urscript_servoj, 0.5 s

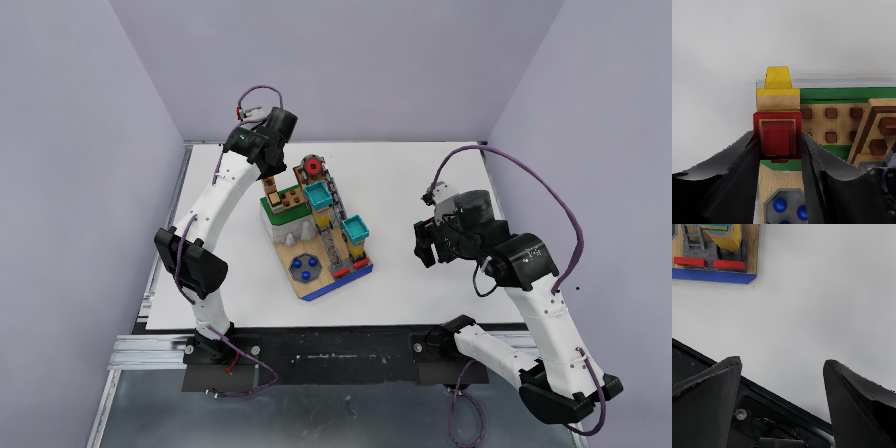R joints 26 53 76 -70 -3 -2, 175 -210 278, 61 34 -72, 49 -87 0, 56. L joints -25 106 117 -69 -34 -42, 404 187 264, 63 31 -71, 44 -90 0, 31. Camera -173 14 950, 51 -2 -86, -1 -100 1
servoj([0.4470, 0.9208, 1.3311, -1.2275, -0.0485, -0.0368]) # right
rq_move(97) # right
servoj([-0.4400, 1.8528, 2.0430, -1.2070, -0.5860, -0.7356]) # left
rq_move(169) # left

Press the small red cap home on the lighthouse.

servoj([-0.4344, 1.8356, 2.0302, -1.1801, -0.5798, -0.7275]) # left
rq_move(99) # left
